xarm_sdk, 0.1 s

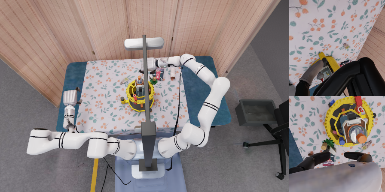R 464 -35 364, 2 0 -100, 18 98 0, 28, tips -8 97 120, -22 121 148, -26 82 95, -39 82 75, -57 86 66. L 381 438 260, 50 -44 -74, 85 10 51, 54, tips 19 87 124, 37 139 142, 39 81 90, 54 82 79, 65 87 60. Camera -183 14 1245, 48 -2 -88, -6 -100 -2
right.set_servo_cartesian([463.8, -35.4, 364.2, 179.8, 1.1, 169.7])
right.set_gripper_position(236)
right.move_thumb(-8.0, 97.3, 119.8)
right.move_index(-21.6, 120.7, 148.3)
right.move_middle(-26.5, 82.1, 94.8)
right.move_ring(-39.4, 82.3, 75.3)
right.move_little(-56.5, 86.3, 66.3)
left.set_servo_cartesian([381.3, 438.2, 260.2, 145.7, 25.6, 80.5])
left.set_gripper_position(451)
left.move_thumb(19.1, 87.0, 124.3)
left.move_index(36.8, 138.5, 141.7)
left.move_middle(38.9, 81.4, 89.9)
left.move_ring(54.2, 82.2, 78.6)
left.move_little(65.1, 87.1, 60.3)

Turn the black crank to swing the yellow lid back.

right.set_servo_cartesian([472.3, -54.8, 338.7, 179.9, 1.1, 163.8])
right.set_gripper_position(290)
right.move_thumb(-7.8, 97.7, 119.0)
left.set_servo_cartesian([381.3, 438.1, 260.1, 145.8, 25.6, 80.6])
left.set_gripper_position(491)
left.move_thumb(19.0, 87.2, 124.2)
left.move_index(36.8, 137.9, 141.7)
left.move_ring(54.2, 82.2, 78.5)
